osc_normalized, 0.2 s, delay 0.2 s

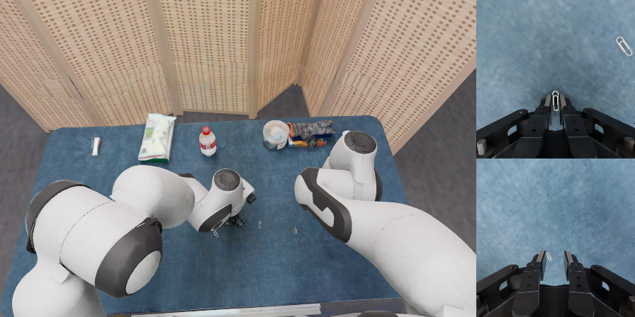R 389 -324 186, 0 0 -100, -57 -82 -1, 24. L 378 -33 24, 0 0 -100, -72 -69 0, 9. Camera 32 -46 1084, 49 -2 -87, -2 -100 1

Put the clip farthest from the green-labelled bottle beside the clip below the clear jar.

[0.000, 0.000, 0.000, 0.000, 0.000, 0.000, 0.44, -0.006, 0.094, 0.107, 0.002, 0.000, 0.092, 0.44]
